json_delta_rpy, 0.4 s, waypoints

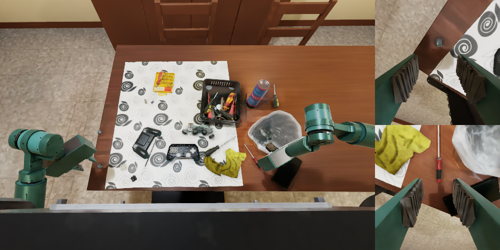R 218 -319 118, 5 1 -100, 45 -89 1, 36. L 210 401 119, 0 -1 -100, 61 -79 1, 46. Base. Head 0 66. Camera 64 3 827, 40 0 -92, -1 -100 0

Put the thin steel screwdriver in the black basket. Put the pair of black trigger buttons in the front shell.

{"right": {"position": {"x": 0.0, "y": -0.1, "z": -24.6}}, "left": {"position": {"x": -1.8, "y": 0.8, "z": -25.0}, "rotation": {"roll": 0.1, "pitch": 0.4, "yaw": 0.0}}, "base": {"forward": -0.2, "left": 0.0, "turn_left": 0.0}}
